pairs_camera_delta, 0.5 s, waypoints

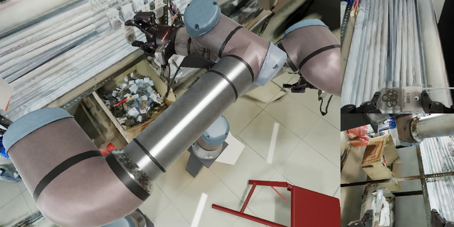R 573 -174 960, -93 -16 33, -16 -63 -76, 87. L -125 -259 620, -88 -29 37, -14 -60 -79, 66. Camera 1160, 0 -47 -88

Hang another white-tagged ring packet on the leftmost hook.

R: position x=+0 y=+0 z=+0 rotation rx=+0.0 ry=+0.1 rz=+0.0 grip=+1 | L: position x=-3 y=-4 z=+2 grip=-39
